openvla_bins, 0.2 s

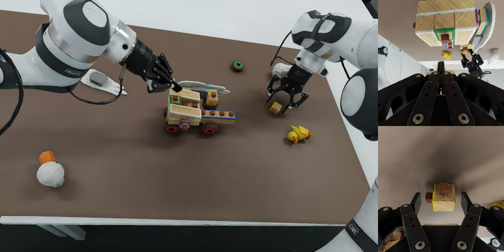R 329 -75 935, -44 77 46, 80 57 -19, 65. L -33 -104 675, 69 45 57, 10 -83 55, 0. Camera 714, 16 -52 -84

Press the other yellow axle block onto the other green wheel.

127 131 130 128 128 128 189 128 128 128 128 128 128 0
